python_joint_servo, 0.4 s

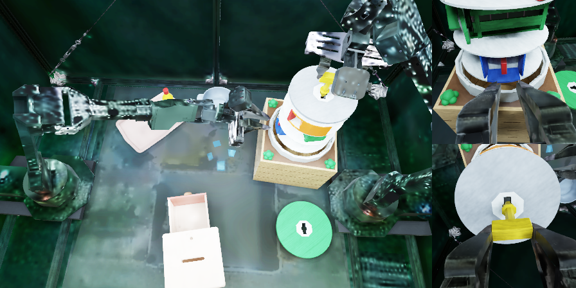R joints -38 -8 -28 2 126 -114, 157 -250 422, -1 -1 -100, 19 98 -1, 43. L joints 20 23 3 -119 20 126, 152 -145 222, 0 -97 -25, -100 0 0, 19. Camera -232 -27 927, 41 2 -91, 5 -100 1
right.servo_j([-0.658, -0.135, -0.488, 0.032, 2.190, -1.986])
right.gripper.move(0.043)
left.servo_j([0.356, 0.403, 0.053, -2.080, 0.355, 2.191])
left.gripper.move(0.019)

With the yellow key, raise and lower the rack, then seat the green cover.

right.gripper.move(0.000)
left.servo_j([0.372, 0.365, 0.108, -2.113, 0.373, 2.238])
left.gripper.move(0.020)
